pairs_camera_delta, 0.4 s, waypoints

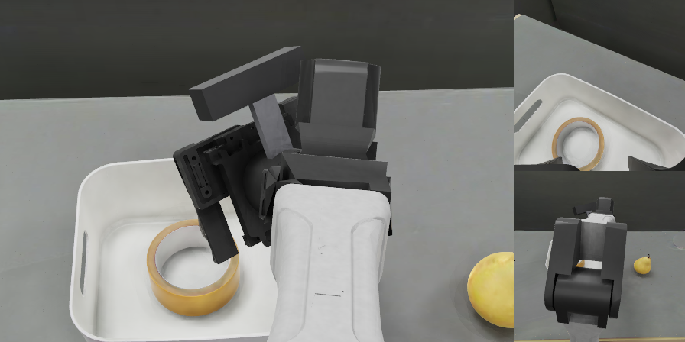R -13 39 725, -47 -9 88, 82 -41 39, 74. Camera 721, 0 -63 -78

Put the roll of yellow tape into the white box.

position x=+4 y=-11 z=-10 rotation rx=+2.8 ry=+0.5 rz=-0.2 grip=-1
